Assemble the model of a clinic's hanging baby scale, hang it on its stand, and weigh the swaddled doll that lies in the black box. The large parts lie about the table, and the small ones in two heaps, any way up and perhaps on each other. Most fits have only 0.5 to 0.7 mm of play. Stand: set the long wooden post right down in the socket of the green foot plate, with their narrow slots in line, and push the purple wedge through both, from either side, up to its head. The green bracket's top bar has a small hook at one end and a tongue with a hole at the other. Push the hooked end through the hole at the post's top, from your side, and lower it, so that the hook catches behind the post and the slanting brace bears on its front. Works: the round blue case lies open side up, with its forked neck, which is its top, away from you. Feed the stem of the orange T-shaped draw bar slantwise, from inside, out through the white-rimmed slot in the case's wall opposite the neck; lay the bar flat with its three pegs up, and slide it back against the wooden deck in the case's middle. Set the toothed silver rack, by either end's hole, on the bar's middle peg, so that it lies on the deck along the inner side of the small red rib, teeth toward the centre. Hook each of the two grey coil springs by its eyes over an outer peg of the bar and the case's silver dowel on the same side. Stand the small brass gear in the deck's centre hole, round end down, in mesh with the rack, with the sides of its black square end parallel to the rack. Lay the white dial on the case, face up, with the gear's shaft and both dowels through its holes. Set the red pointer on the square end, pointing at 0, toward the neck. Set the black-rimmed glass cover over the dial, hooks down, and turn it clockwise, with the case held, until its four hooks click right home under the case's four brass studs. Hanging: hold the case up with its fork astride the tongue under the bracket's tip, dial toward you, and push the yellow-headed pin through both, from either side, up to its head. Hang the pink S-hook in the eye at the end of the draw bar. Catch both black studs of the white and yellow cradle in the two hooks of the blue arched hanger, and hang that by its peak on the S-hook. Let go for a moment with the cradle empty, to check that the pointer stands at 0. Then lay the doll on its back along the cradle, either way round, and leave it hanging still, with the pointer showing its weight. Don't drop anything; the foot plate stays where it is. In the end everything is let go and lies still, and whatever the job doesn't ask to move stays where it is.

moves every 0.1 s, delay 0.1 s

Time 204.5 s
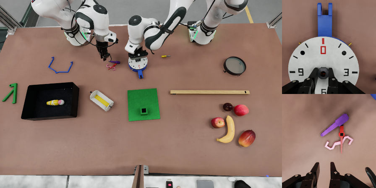C570 R425711395481596482569501428025e369563453 L489722399501600501402501480024e582583421

L498500498
L499497498
L500496499
L501496499
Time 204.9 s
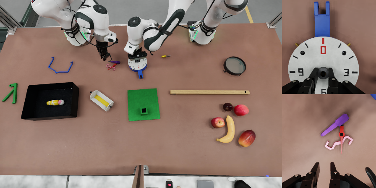C570 R425711395481596482569501428025e369563453 L488724399501600500402501481024e580585420

L501496500
L501496500
L501497500
L502497500
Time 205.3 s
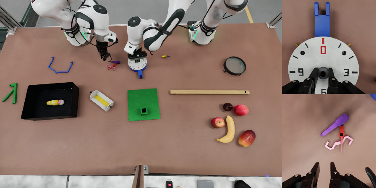C570 R425711395481596482569501428025e369563453 L488724399501600500402501480024e580585420

L502497500
L502497501
L502497501
L502498501
L503498501
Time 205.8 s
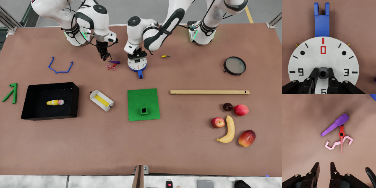C570 R425711395481596482569501428025e369563453 L488723399501600500402500480024e581584420

L503499501
L503500501
L503500501
L503501501
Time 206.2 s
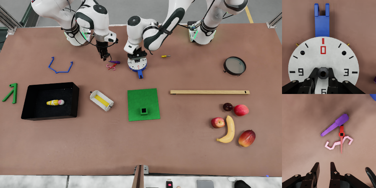C570 R425711395481596482569501428025e369563453 L488723399501600500402501480024e581584420

L502501501
L502501501
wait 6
L498500500
hold
L498501500
L498503500
L498504500
L498507500
L498510500
L498511499
L497512499
L496513498
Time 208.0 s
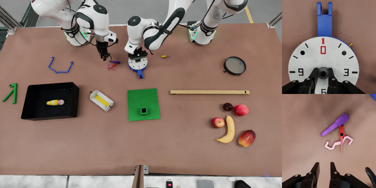C570 R425711395481596482569501428025e369563453 L489723399502600500402502480024e581584420

L496513498
L496513499
L496513499
L496513499
L496513499
L496513499
L497512499
L496509499
L496505499
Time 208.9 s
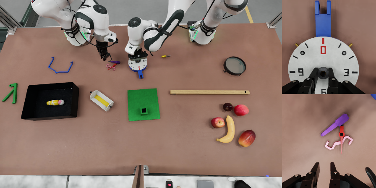C570 R425711395481596482569501428025e369563453 L489725399501600500402501480024e580585420

L500500500
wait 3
R494497500500500500509 L500500500500500500516
R487494500500500500509 L500500500500500500516
R470487500500500500508 L500499500500500500516
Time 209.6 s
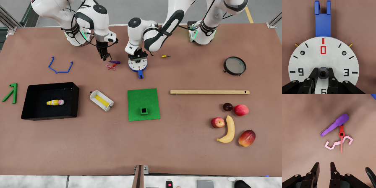C570 R425711395481596482569501428030e368563453 L489725399501600500402501480028e580585420

R454481501 L500499500500500500508
R440468500 L499492500
R433457500501498497500 L498487500
R442443494503498495500 L496477500499503501500
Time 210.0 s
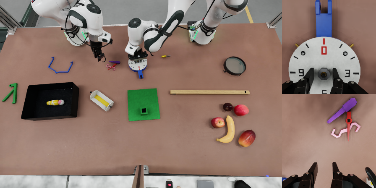C570 R413706393478596482568502427034e360563460 L489726399501600500402501480040e580585420

R455435490504498492500 L493466500499505501500
R477428479506498490500 L482456499497513502500
R495425469507498489500 L474449499496521503500
R508426455509498489500 L458453498494531504500
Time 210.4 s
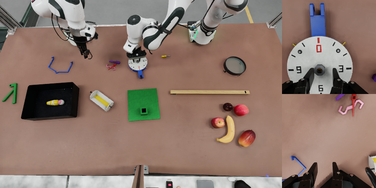C570 R398688386481597483568501427034e341567476 L485721399499600498401498486040e581584421

R516429443511498489500 L446460497492538504500
R520440437512498489500 L433475495490543503500
R522450433513498490500 L423489495490546503500
R523467440512497492500 L420509495490545502500
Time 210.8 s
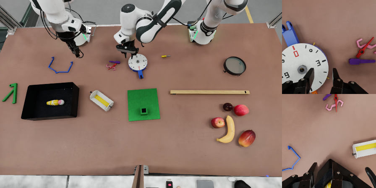C570 R399665371493599488568496427034e338568475 L470709398491599490403493522040e579584422

R522479447512497493500 L421526494490544501500
R520493463510497495500 L435536493491537500500
R518500476508497496500 L446538491492531500500
R515503488505497497500 L461529491494521500500
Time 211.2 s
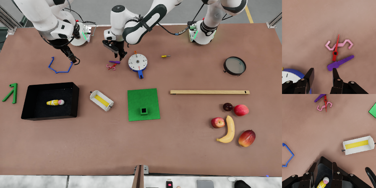C570 R401658357498600495568498426034e345564463 L451715398484597484420497561040e569596420

R513502495504497497500 L473519490496514501500
R512500499504497497500 L482506491498508501500
R511499499503497496500 L488496492498505501500
R511499499503497496500 L491492493499503501500
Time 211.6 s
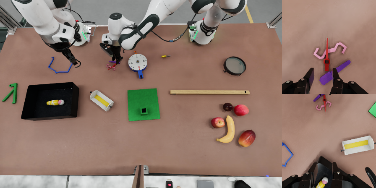C570 R402658355497600497568500427034e347563460 L445724397482597483429499570040e563605418

R511500499503497496500 L493491494499503501500
R509500498503498497500 L494492495499503500500
R506501498 L494493495
R502502497 L495494496
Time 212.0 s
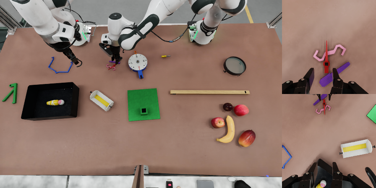C570 R404658355500600499569499428034e348563459 L444723396481597483430499571040e563605418

R500502498 L498497498
hold
L501501501
R498499501 L501501501
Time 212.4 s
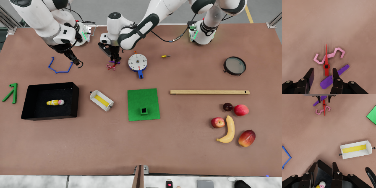C570 R405659355500600500570500428034e349563458 L443722395480596482431499572040e563605418

R498498501
R498499501
R499499501 L500501502
R500499502 L500501502
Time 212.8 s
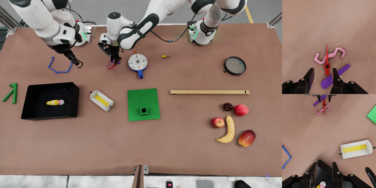C570 R405658354500600500569500428034e349563458 L443722395481597482431500572040e563605418

R500499502
R500499502
R500499502
R500499502
R500499502
R500499502
R500500502
hold
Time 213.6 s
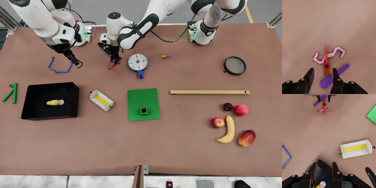C570 R405658354500600500569500428034e349563458 L443722395481597482431500572040e562605418

hold
R500501502
R500501501
hold
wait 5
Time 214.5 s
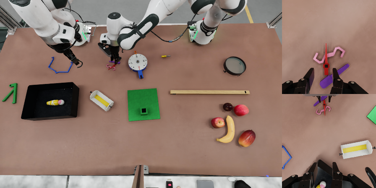C570 R405658355500600500570500428034e349563458 L443722396481597483431499572040e562605418

L506498498501497499511
L511496497501494499511
R502503502500503500500 L526493491502486496510
R503505504500506500500 L540489487503478494500
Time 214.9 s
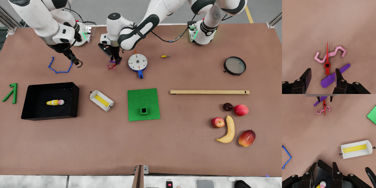C570 R405658355500600500569500428034e349563458 L444722395482597484429499571050e563605418

R508513510500514500500 L561484480503469492500
R512520515499521500500 L578479475502464490500
R520532525499531500500 L594479471500461489500
R524542533499537500500 L604479468499460489500
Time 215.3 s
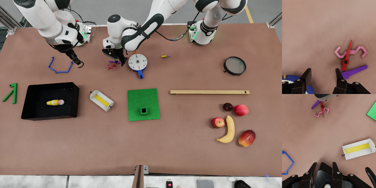C570 R406662358500600501560501420034e350563459 L457721390495599486413502549050e567600417

R529552540499541500500 L609482468497461489500
R531558544499543500500 L611484469496462489500
R532564546498544500500 L611486469495464490500
R533567546499544500500 L609487470494465490500
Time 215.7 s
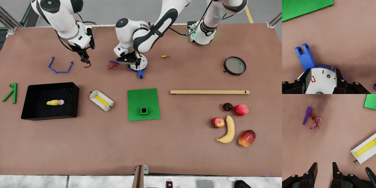C570 R415676370500600500525500403034e352563460 L485718380512599488402513515050e576590418

R531573543499544500500 L608488471492466490500
R531577539500543500500 L607488471491467490500
R527580533501540500500 L606489472490467491500
R524580529501537500500 L605489472490468491500
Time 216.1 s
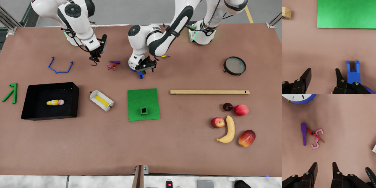C570 R424696384500600498482498402034e358562458 L514717370526596490405525483050e584582420

R520572521502530500500 L605489472489468491500
R517563516502524500500 L604490472488469491500
R513546509502516500500 L604491471486469491500
R511532505501511500500 L603491470485470490500
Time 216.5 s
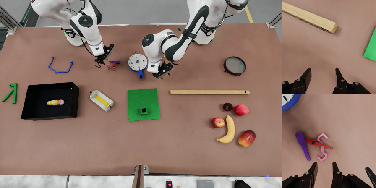C570 R427716391500600499454499411034e370563447 L542717361539592493417532454050e591578421

R509518502500507500500 L603492468483471489500
R510508500500504500500 L603492468481471488500
R509503499 L602494468480471487500
R509502499 L601495469479471486500
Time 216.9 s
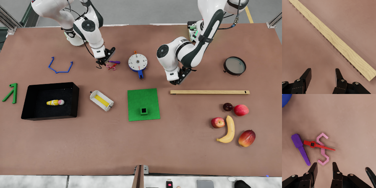C570 R428722393500600500449500414034e375565442 L571717351551586496438533429050e596576419

R509502499 L599498469477470485500
R509502499 L597502468475470484500
R509502499 L591508469473471484500
R507503500 L586513470473472483500
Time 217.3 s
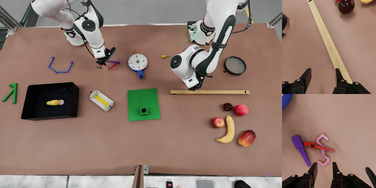C570 R429721392500600499448500415034e375565442 L600717343563577498468525409050e598577416

R504504500 L571515474476476485500
R501504500 L557515475479480487500
R499502499 L539511478483488490500
R499501499 L527506481487493492500
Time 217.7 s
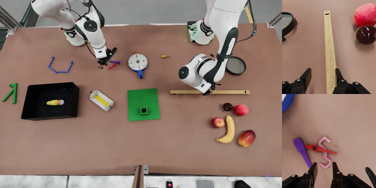C570 R430722393500600500448500415034e376565441 L620723339573568503494510401050e596583409

R499499498 L516501484490497495500
R498499498 L510496486492499497500
R498498499 L508493487493500497500
R498499499 L508492488493500497500
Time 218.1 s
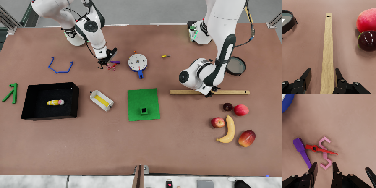C570 R430722393500600500448500415034e377565440 L624726337575566503499506400050e595586406

R498499499 L509493489494500497500
R498499499 L509493490494500497500
R498499500 L507494492495500498500
L504496495496501499500
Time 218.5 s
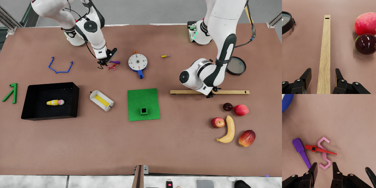C570 R430722392500600500448500415034e377565440 L625724335576565501499503400050e595586406

L500498498
L498499500
L498500502
L499501502
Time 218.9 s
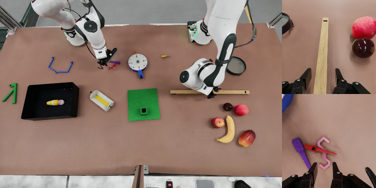C570 R430722392500600500448500415034e377565440 L626723334577564499499500400050e595586406

L500501503
L501501503
L501500503
L501499502
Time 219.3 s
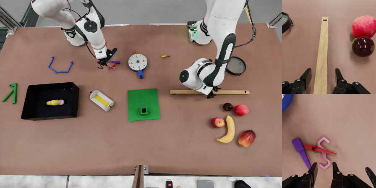C570 R430722392500600500448500415034e377565440 L626724334577564499498500400050e594586406

L500498501
L500498501
L500498500
L500498501
L500498501
hold
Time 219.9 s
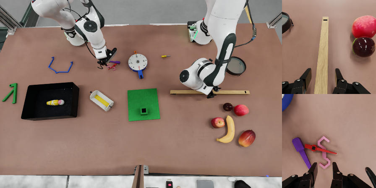C570 R430722392500600500448500415034e377565440 L626724334577564499498500400050e594586407

hold
hold
hold
hold
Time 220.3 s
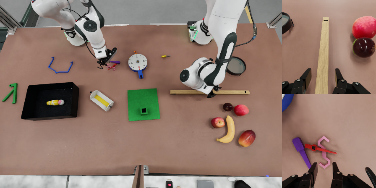C570 R430722392500600500448500415034e376565440 L626723335577564499498500400050e595585407

hold
R501505499500500500492
R502509498500500500492
R503519497500500500493
R503528496
R503533497
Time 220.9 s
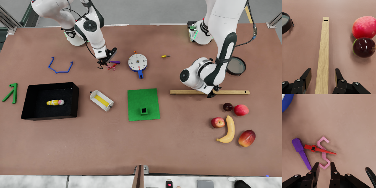C570 R430723392500600498448499415026e377566440 L626723335577564499498500400050e595585407

R502535498
R503529498
R504523497
R506516495
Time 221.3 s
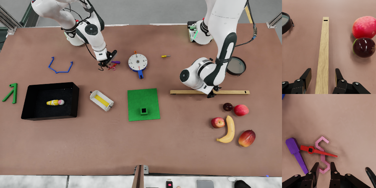C570 R429730393500600499448499415026e381568435 L626723335577564499498500400050e595585407

R506512494
R506509494
R506508495
R506508495
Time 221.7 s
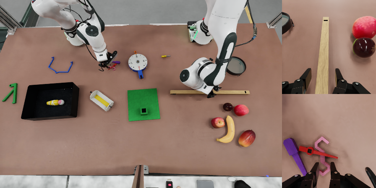C570 R429731392500600499448499415026e383569433 L626723335577564499498500400050e595585407

R506508496
R505508496
R503507497
R501505498
R500502499
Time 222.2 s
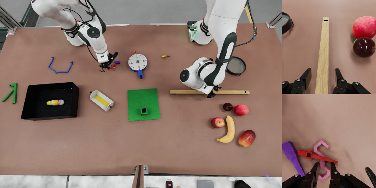C570 R431733391500600500448499415026e385570431 L626723335577564499498500400050e595585407

hold
R499497501
R499497501
R499497501
R499497501
R499497501
R499497501
R499498501
R499498501
R499498501
R499498501
R499498502
R498498502
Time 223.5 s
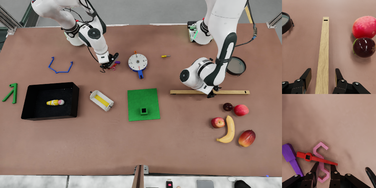C570 R431734391500600500448500415026e386571430 L626724335577564499498500400050e595585407

R498499502
R498500502
hold
hold
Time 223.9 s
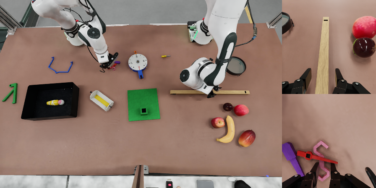C570 R431733391500600499448499415026e385570431 L626724335577564499498500400050e595585407

hold
R501500500500500500473
R501500500500500500473
R501500500500500500475
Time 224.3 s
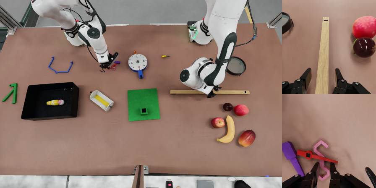C570 R430733391500600500448499415023e385570431 L626724335577564499498500400050e595585407

R501500500500500500480
R501500500500500500480
R501500500500500500480
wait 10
R501498499
R500495499
R499487496
R497480492
